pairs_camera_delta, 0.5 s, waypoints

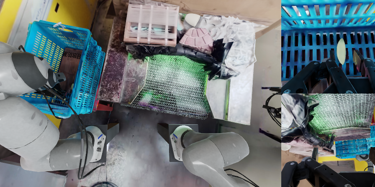R 574 17 571, -70 -30 64, -49 86 -13, 88. L -593 25 930, -12 60 79, -97 -24 3, 37. Camera 867, 2 -15 -99

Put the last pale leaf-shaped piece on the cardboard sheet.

R: position x=+0 y=+0 z=+0 rotation rx=+0.0 ry=-0.1 rz=-0.1 | L: position x=-5 y=+22 z=+32 rotation rx=+0.3 ry=+0.1 rz=-0.4 grip=+1
